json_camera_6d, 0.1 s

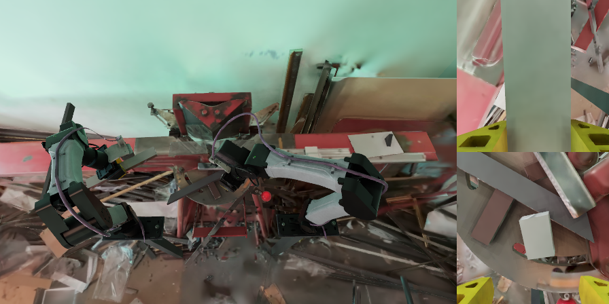R 10 83 868, -28 24 93, 53 -77 36, 55. L -379 55 878, 32 29 90, 50 76 -42, 35. Camera 919, -2 -47 -88
{"right": {"position": [0.010, 0.083, 0.868], "rotation": [-0.802, -0.590, -0.093, 0.526, -0.771, 0.358], "gripper": 0.055}, "left": {"position": [-0.379, 0.055, 0.878], "rotation": [0.803, -0.587, -0.097, 0.503, 0.757, -0.416], "gripper": 0.035}}

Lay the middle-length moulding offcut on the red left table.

{"right": {"position": [0.008, 0.094, 0.897], "rotation": [-0.868, -0.480, -0.129, 0.420, -0.847, 0.325], "gripper": 0.055}, "left": {"position": [-0.403, 0.044, 0.881], "rotation": [0.734, -0.676, -0.072, 0.600, 0.694, -0.397], "gripper": 0.000}}
